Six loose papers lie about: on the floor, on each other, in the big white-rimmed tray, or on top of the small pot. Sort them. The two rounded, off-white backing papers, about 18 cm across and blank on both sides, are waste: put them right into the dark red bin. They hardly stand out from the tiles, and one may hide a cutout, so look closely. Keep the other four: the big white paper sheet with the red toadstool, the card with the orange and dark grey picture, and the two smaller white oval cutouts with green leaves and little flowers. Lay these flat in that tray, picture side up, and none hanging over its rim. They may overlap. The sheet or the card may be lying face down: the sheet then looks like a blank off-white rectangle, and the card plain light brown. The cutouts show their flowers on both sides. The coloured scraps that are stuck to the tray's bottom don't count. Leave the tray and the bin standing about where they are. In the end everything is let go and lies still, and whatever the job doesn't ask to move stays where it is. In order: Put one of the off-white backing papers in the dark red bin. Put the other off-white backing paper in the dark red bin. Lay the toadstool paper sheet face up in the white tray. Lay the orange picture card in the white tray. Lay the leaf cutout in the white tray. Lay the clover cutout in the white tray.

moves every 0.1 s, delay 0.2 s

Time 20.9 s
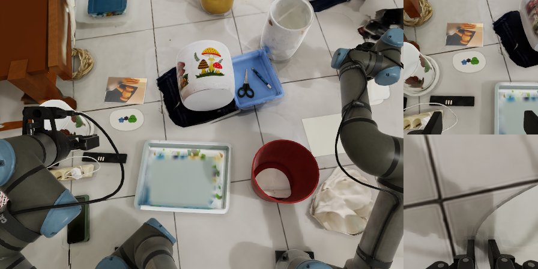C571 R664778404500600500600500495013 L412674312501589546600500497088

R500500500500500500492
R500500500500500500492
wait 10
R501493498
R501486497
R503467492
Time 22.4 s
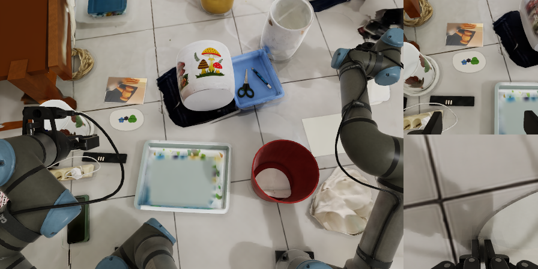C571 R664778404500600500600500495008 L412674312501589546600500497088

R506452490
R508438486
R509434485
R510427482
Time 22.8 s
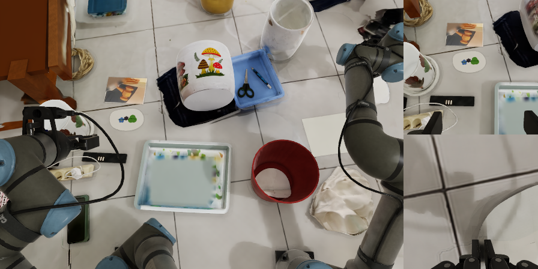C571 R665767401500600499600500495008 L412674312501589546600500497088

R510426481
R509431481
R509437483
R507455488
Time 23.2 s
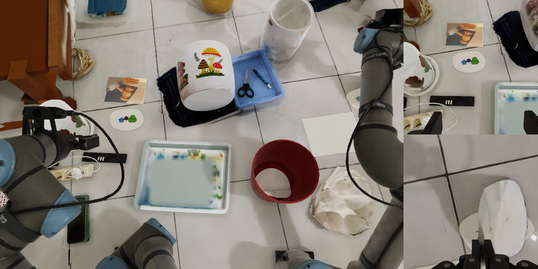C571 R668743395500600499600500495008 L412674312501589546600500497088

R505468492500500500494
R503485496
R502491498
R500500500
